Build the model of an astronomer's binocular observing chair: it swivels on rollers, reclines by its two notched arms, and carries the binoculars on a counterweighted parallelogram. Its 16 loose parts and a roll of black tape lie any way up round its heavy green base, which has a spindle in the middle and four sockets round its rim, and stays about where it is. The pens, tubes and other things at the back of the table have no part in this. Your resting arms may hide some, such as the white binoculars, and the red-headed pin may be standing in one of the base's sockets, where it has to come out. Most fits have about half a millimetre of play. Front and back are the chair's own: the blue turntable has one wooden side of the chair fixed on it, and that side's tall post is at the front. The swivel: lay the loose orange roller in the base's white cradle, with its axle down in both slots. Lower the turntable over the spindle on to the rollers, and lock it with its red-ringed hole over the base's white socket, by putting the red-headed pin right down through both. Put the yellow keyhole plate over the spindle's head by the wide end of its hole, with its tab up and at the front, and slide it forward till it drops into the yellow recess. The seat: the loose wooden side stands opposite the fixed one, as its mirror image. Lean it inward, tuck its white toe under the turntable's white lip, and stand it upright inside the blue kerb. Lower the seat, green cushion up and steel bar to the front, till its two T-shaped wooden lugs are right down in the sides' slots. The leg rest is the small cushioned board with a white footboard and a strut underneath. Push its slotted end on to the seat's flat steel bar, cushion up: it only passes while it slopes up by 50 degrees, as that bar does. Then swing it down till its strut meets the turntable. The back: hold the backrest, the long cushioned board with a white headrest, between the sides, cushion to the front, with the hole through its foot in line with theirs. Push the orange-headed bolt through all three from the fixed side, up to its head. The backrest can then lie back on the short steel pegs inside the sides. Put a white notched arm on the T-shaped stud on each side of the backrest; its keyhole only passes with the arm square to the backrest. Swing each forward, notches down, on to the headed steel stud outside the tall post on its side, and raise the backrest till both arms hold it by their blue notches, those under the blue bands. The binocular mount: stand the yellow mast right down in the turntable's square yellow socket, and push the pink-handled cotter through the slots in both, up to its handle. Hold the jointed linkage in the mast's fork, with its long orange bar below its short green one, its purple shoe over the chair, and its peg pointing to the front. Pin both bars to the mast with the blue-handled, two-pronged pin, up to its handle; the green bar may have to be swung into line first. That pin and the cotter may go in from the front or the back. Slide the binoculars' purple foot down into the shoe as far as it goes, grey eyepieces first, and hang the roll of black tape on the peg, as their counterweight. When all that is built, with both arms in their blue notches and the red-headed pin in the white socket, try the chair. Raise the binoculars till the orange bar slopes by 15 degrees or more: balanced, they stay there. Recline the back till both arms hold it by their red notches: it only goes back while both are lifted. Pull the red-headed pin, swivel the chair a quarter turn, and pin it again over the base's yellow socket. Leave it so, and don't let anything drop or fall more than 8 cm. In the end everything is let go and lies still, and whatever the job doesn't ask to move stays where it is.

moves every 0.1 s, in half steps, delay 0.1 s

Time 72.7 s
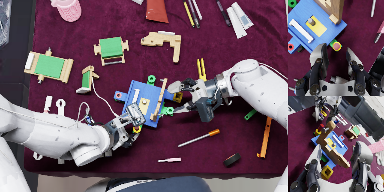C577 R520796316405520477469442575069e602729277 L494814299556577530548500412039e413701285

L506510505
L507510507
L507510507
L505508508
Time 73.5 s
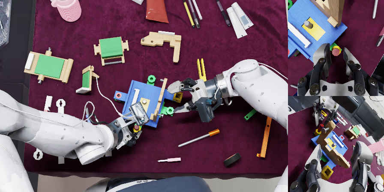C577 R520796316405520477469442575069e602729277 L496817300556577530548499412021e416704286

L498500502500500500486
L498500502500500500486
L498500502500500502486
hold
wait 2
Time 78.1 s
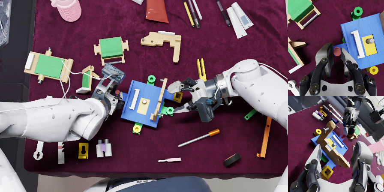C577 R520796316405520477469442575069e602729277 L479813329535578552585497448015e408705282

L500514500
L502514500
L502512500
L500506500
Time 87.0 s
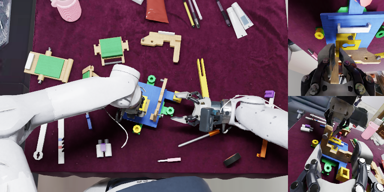C577 R521796313400498509509462592069e613736265 L498811316517598496528499596006e420719286

L509508509
L500498506
L502498502
L502498502
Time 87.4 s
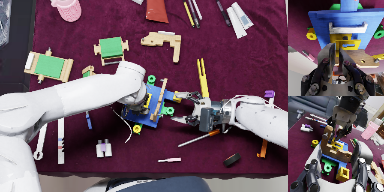C577 R521796313400498509509462592069e613736265 L500812317517599496529499596007e424719287

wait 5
L498498502
L496498502
L496500502
L496504500
L496506500
L496508500
L498512498
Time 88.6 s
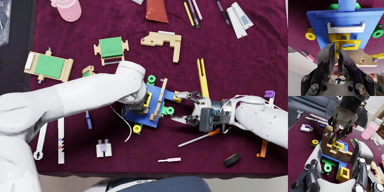C577 R521796313400498509509462592069e613736265 L499813318517599497529498596007e424719287

L498512496
L500514496
L500516498
L498516498
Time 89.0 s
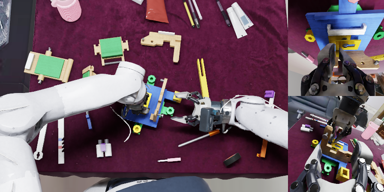C577 R521796313400498509509462592069e613736265 L499815318517599496529499596007e424720287

L500500500
L500500500
hold
hold
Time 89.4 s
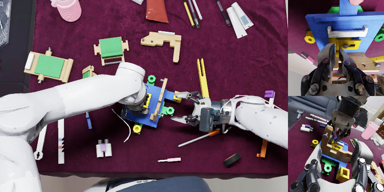C577 R521796313400498509509462592069e613736265 L499815318516599496529499596007e425721287

hold
L500500500
L498498500
L500500502
L500502502
L500502500
L500500498
L500500498
L498502500
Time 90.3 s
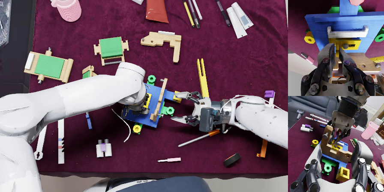C577 R521796313400498509509462592069e613736265 L499816318516599496529499596007e425721287

hold
L498502502
L498506500
L498508500e506494504
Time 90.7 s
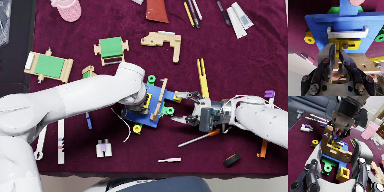C577 R521796313400498509509462592069e613736265 L499816318517599496529499596007e425721287

L500508500e508494503
L498508500
L500504500
hold
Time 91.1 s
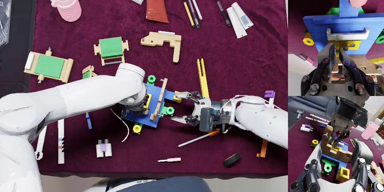C577 R521796313400498509509462592069e613736265 L499817318517599496529499596007e426720288

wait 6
L498502496
L497502492
L495502488
L495500484
L495500484
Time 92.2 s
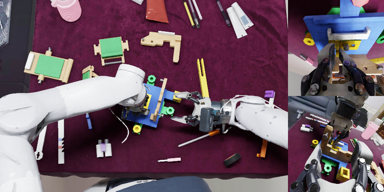C577 R521796313400498509509462592069e613736265 L499818317517599497528499596007e425720287

L495500484
L495500486
L495500486
L495500486
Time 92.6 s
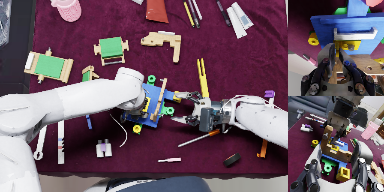C577 R521796313400498509509462592069e613736265 L498818314516599496529499596007e424720287

L495500486
L498504494
L500506496
L500506496
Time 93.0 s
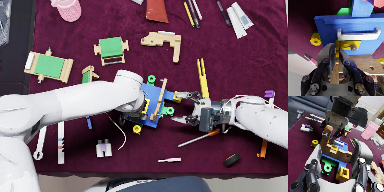C577 R521796313400498509509462592069e613736265 L498818313517599497528498596007e423720287

L500504496
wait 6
L500502498500500500514
L500502498500500500512
L500502498500500500509
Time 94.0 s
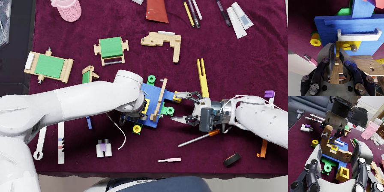C577 R521796313400498509509462592069e613736265 L498819313516599496528499596012e423721287

L502496502
L502496504
L500496504
L500496504
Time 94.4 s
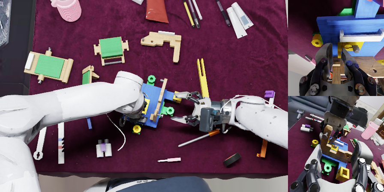C577 R521796313400498509509462592069e613736265 L498819312516599496529499596017e423721287

L500496504
L500498504
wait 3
R501498514492512497475 L494472502
R504496528481526493475 L490444503
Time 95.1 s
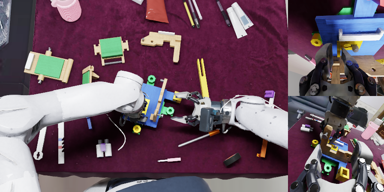C577 R521797313401499511510463592065e614736264 L497818313516599496528499596017e422720286

R503488538473538492483 L473428508512512505500
R502484544469546490500 L454428508525526508500
R502480550465550491500 L434450505537538513540
R502480552463552491500 L424474504545544516540
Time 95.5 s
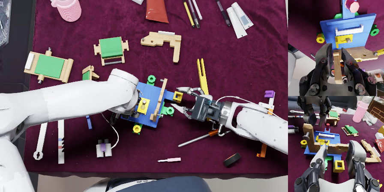C577 R523797323409512539536480591044e620733259 L490805316512599508540488591023e415712285

R500484552463554489500e518494476 L421490496546546518540
R498488550465554489500e505504492 L423496494544546519522
R496498550465554491500 L425500492542546519510
R496508550463552491500 L423502490542546521500
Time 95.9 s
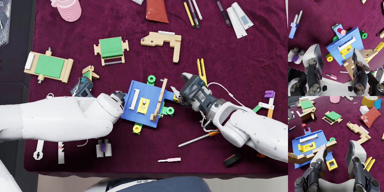C577 R525797335434535566570498571044e622731257 L475801319507591540569466564068e402707278

R494520551463552489500 L421504490542546521500
R496526554463552489500 L421506490542544519500
R494534555463554489500 L425508492537540517500
R501542558465556489500e412536559 L429508492534534517500
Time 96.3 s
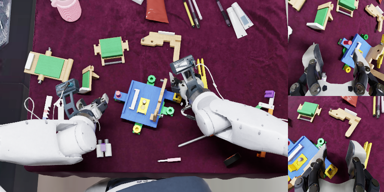C577 R527803346467560573593506537044e612734266 L461799320515574566589461524069e391704269

R499548558465554489500e398536558 L455508492517518511500
R503554560463556489500 L479512490
R503556562471544490500 L498504496
R507556566481532491500 L498504498
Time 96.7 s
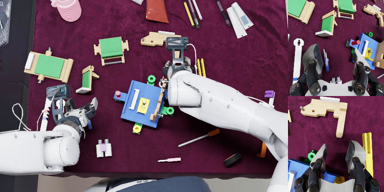C577 R527814357499579561600503498044e593739278 L454800319518567572593465509069e387703264

R511540537490520495500 L498504498
R505514512496508496500 L498504498
hold
hold
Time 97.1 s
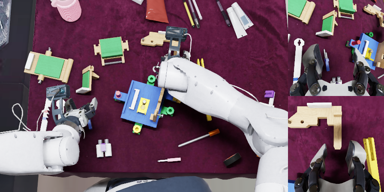C577 R529820364508583555599499487044e581740282 L454800319518567572593465509069e387703264

hold
hold
R503514508
R505528518500498502500
R505524514
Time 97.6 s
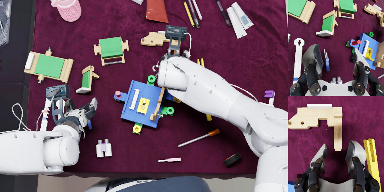C577 R529821365508583555599500487044e580740282 L454801319518567572593465509069e387703264

R507522511
R501520512
R503522510
R503518510
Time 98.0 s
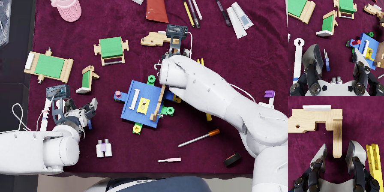C577 R529826367507583555599500487044e578741282 L454801319518567572593465509069e387703264

R500512506
R500510506
R500512506
R500514506
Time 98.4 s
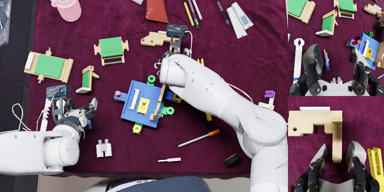C577 R530828369507583555599500487044e575742282 L454801319518567572593465509069e387703264

R500512504
R500508504
R500506502500500500460
R500504500500500500460
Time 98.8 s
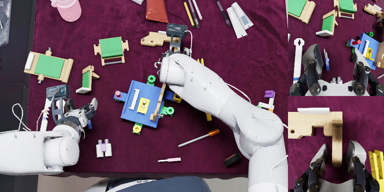C577 R530830370507583555599500487032e574743282 L454801319518567572593465509069e387703264

R498502498500500500469e496492504
R498500500500500500479e496492504
R498500500500498498479
R498500500500500500479
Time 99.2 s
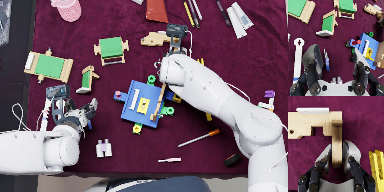C577 R530830370508583555599499487021e573742282 L454801319518567572593465509069e387703264

hold
hold
hold
hold
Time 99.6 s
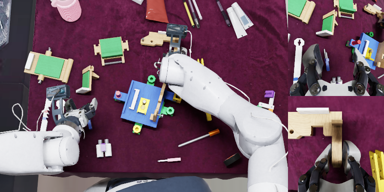C577 R530830370507583555599500487021e574742282 L454801319518567572593465509069e387703264

R500476498 L518494519505494490460
R500450498 L535490535513488481460
R479428492505500512490 L553486556520482472471
R458422479508500521490 L561488563521480466491
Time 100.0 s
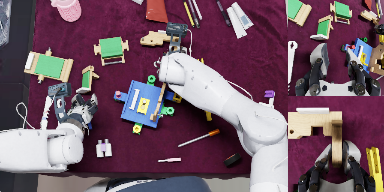C577 R529824369507583555599501487021e577740282 L458799324520561577589456512035e390707267

R435422463511500533490 L570486573523476460500
R422424456515500539490 L575484578525474458500
R426436454513500539490 L579482582527474458500
R432446455511500535490 L577484582527474458500
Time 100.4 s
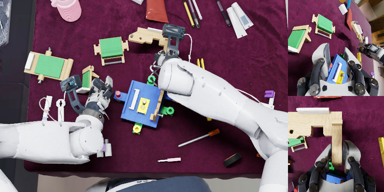C577 R515808361487577563596527488021e587742279 L474795341519537591567427516030e403721275

R464468475506500520490 L577484582527472456500
R489488489500500506490 L575484582527472456500
R504496502 L557492580520480468500
R502496504 L535498579513486481500e566546501
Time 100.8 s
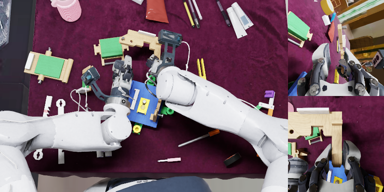C577 R510804358480574564593534489021e590746276 L487793355512518598543410511030e417734279

R502496504e504486506 L508500550507490491500e532526497
R502496504e504486506 L499498518502494498500
R504498504
hold
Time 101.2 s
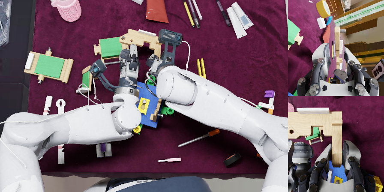C577 R510804358481574565593534489021e590745276 L490793362508514599538408510030e425739280

L500496502
L500496502
L500496502
hold
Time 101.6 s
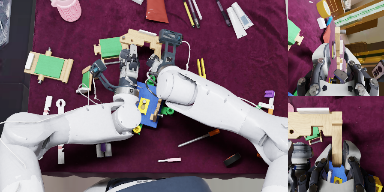C577 R511804358481574565593535488021e590745276 L490793363508514599537408510030e425739280

hold
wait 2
L499502516502502498500
L499504532
L494504529
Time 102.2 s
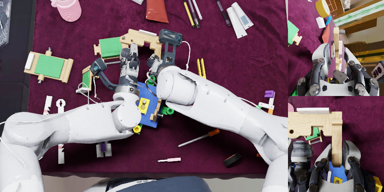C577 R511804358481574565593535488021e590745276 L491793364509513599537407509030e425739280

L496502524
L500504524
L500502524
L500502520
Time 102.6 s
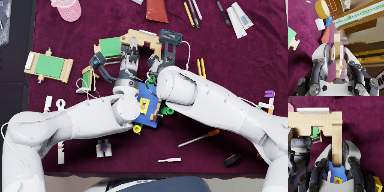C577 R511804358481574565593535488021e590745276 L490794369509513599537407509030e427739280

L499500514
L497500514
L499502514
L499502514
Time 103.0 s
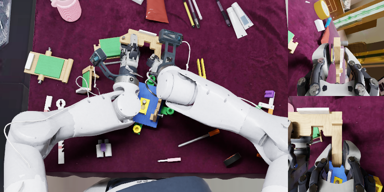C577 R511804358481574565593535488021e590745276 L490794372509513599537407509030e429739280

L499502512
L499502510
L498500506500500500471
L498500502500500500471
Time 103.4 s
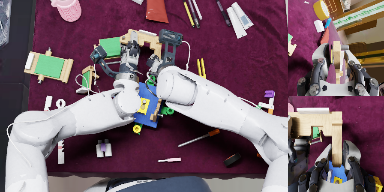C577 R511804358481574565593535488021e590745276 L491794374509513599537407509024e430739281

L498500500500500500482
L498500500500500500491
L498500500500500500491
L498500500500500500491
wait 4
R500500500500500500514
R500500500500500500514
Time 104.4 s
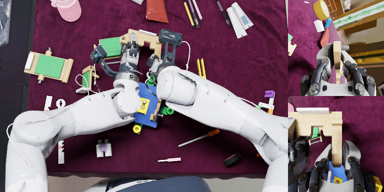C577 R510804358481574565593535488022e590745276 L491794374509513599537407509011e430739281

R500500500500500500512
hold
hold
hold
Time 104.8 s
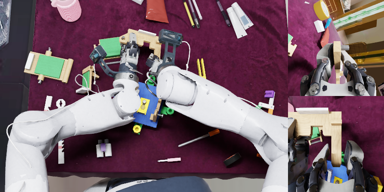C577 R510804358481574565593535488034e591744276 L490794374509513599537407509011e430739281

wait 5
R505482486
R510464469
R509452463
R513450465
R523458466504496502500
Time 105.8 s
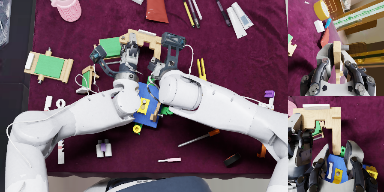C577 R512797352480574564593536487034e596738276 L490794374509513599537407509011e430739281

R533464467505496508500
R555476461504498520536
R569476458506496530536e602472428
R590480453507496534524e612468399 L501502490489506513491
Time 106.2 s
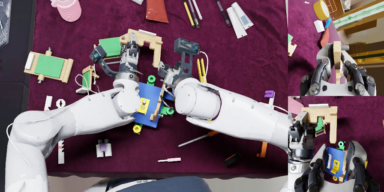C577 R522790344469568567587548492064e612731266 L490794374509513599537407509011e429738281

R598480448507496536506 L500502480478512524491
R602482448507496538500 L500498472469520533491
R602486446505496538500 L499498466463524539491
R594490452505498532500 L499494460459526543491
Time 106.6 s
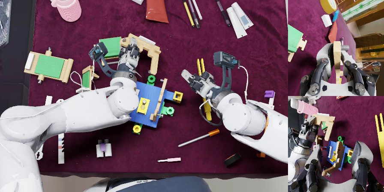C577 R538785336451554568573568499069e629726247 L491796370514533593555419521011e424731283

R585492459504498528500 L501492458458528546491
R546498474501500516500 L501492458456528548491
R523508492 L499492460456528548491
L499492460458528548491
